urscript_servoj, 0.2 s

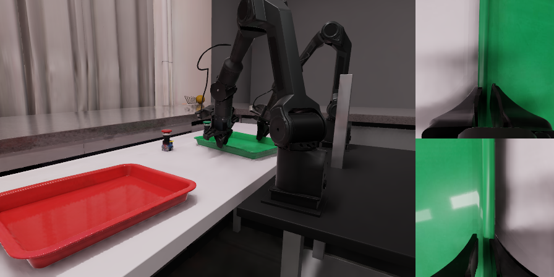R joints 11 92 -31 32 16 2, 264 -196 24, 30 22 -93, -26 -92 -30, 12. L joints -35 112 -61 -34 18 8, 327 22 31, 26 -38 -89, -26 -91 31, 10. Camera -120 795 224, 53 -82 -19, -84 -55 1
servoj([0.1902, 1.6064, -0.5345, 0.5571, 0.2760, 0.0348]) # right
rq_move(224) # right
servoj([-0.6186, 1.9598, -1.0576, -0.5945, 0.3217, 0.1449]) # left
rq_move(229) # left

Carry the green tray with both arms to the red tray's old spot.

servoj([0.2016, 1.5476, -0.5742, 0.4314, 0.3462, 0.1686]) # right
rq_move(255) # right
servoj([-0.6147, 1.9224, -1.0792, -0.5214, 0.3717, 0.0674]) # left
rq_move(255) # left
